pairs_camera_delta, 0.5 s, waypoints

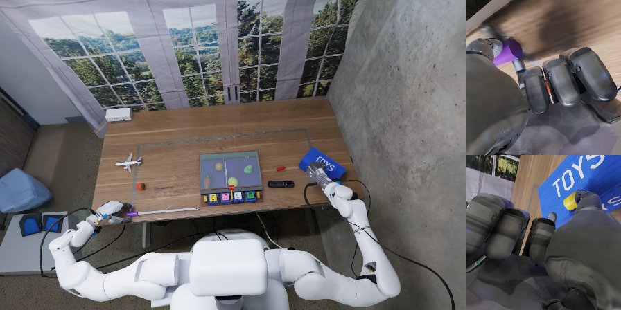R 449 72 1369, 58 -31 76, 75 58 -33, 39, tips -47 -143 242, -44 -191 242, -15 -141 140, 8 -146 132, 23 -149 128. L -533 309 1371, 32 46 83, -7 -86 50, 20, tips -59 147 229, -60 174 230, -27 144 136, -6 144 133, 13 147 129. Camera 1353, 0 -51 -86

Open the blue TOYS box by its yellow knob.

R: position x=+14 y=+5 z=+30 rotation rx=-0.4 ry=+0.1 rz=+0.2 grip=-4 thumb thumb_x=+0 thumb_y=+0 thumb_z=+0 index index_x=+0 index_y=+0 index_z=+0 | L: grip=-20 thumb thumb_x=+0 thumb_y=+0 thumb_z=+0 index index_x=+0 index_y=+0 index_z=+0
